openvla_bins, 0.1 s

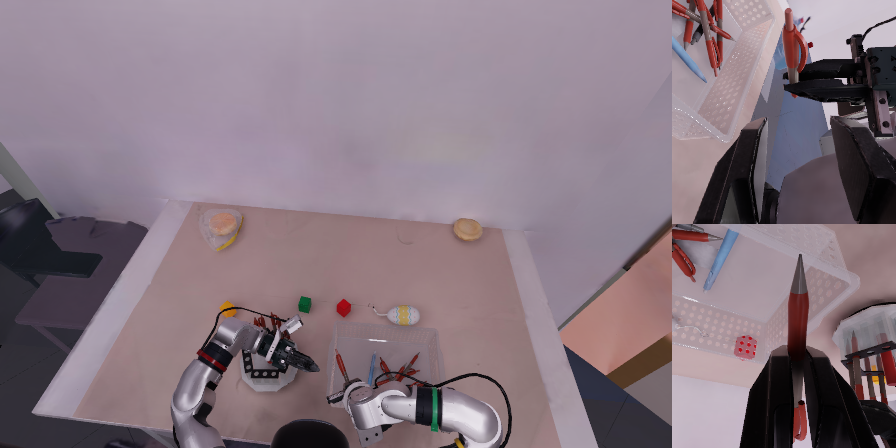R 32 371 805, -14 23 96, -93 30 -21, 8. L -49 326 809, 91 42 0, 12 -25 -96, 36. Camera 991, 1 -69 -73

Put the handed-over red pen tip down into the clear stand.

127 128 127 129 127 126 0 130 129 128 126 129 127 109
